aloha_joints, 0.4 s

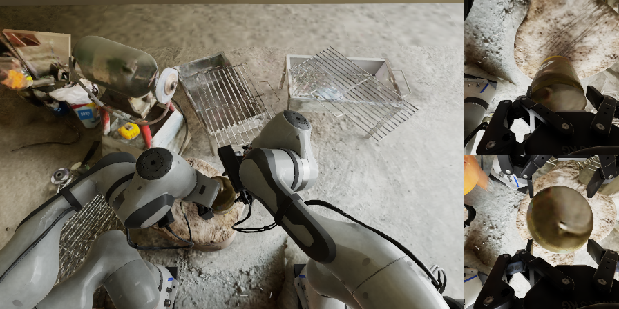R joints 9 -45 27 -147 46 109 84, 235 20 364, -9 43 -90, 92 38 9, 88. L joints -53 -65 5 -160 5 111 19, 204 97 368, 17 -20 -96, 92 38 8, 88. Camera -103 29 1158, 50 -2 -87, -2 -100 1
[-0.917, -1.137, 0.094, -2.801, 0.087, 1.930, 0.326, 1.00, 0.155, -0.777, 0.468, -2.565, 0.808, 1.895, 1.458, 1.00]

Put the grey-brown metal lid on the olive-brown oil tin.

[-0.916, -1.142, 0.098, -2.828, 0.084, 1.972, 0.325, 1.00, 0.168, -0.766, 0.484, -2.576, 0.837, 1.919, 1.452, 1.00]
